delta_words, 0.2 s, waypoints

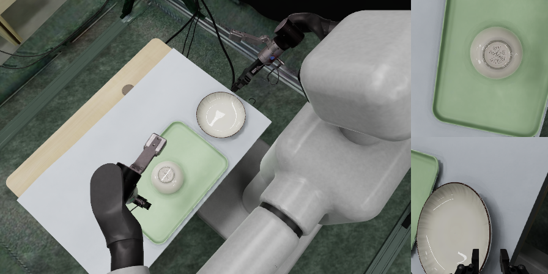R 114 1039 520, -61 70 -36, 20 58 79, 25. L -202 906 105, -9 100 3, 88 9 -47, 70. Camera 1100, 0 95 30, 100 0 0

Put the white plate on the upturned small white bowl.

R right 0 tipaway 0 open 1 L up 1 tipaway 0 open 1
